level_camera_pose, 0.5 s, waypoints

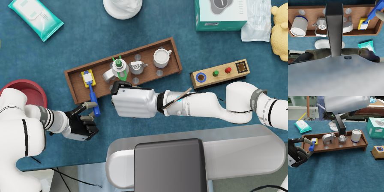R -45 858 150, -17 82 55, -96 -1 -29, 17, tips -6 78 129, -6 121 135, -13 89 82, -31 89 77, -50 95 73. L -148 986 120, 73 22 65, 8 91 -40, 17, tips -6 73 128, -5 116 135, 6 83 82, 24 84 76, 43 90 74. Camera 1111, 0 99 15, 100 0 0
R489715287483582555404499471017t500500500i500500500m500500500r500500500l500500500 L463746280573522565508591460017t500500500i500500500m500500500r500500500l500500500

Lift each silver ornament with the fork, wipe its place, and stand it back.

R489715287483582555404499471000 L460747273573523565508591460000t500499500i500499500
